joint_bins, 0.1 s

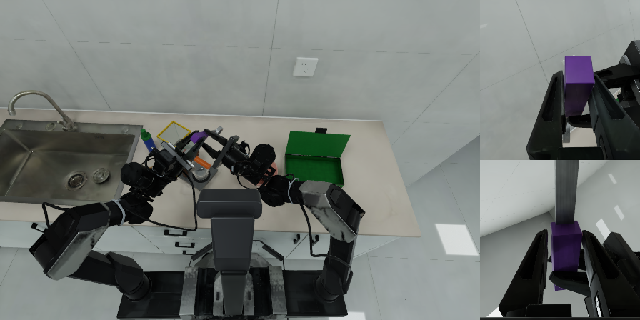R joints 56 105 -74 -49 2 128, 324 80 420, 54 81 23, -52 53 -66, 25. L joints -40 79 -41 -66 -10 22, 303 95 447, 64 -68 35, -61 -73 -31, 18. Camera -95 -14 981, 52 -1 -85, 0 -100 1

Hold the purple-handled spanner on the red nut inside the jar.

128 128 128 128 128 128 102 128 128 128 127 128 128 0
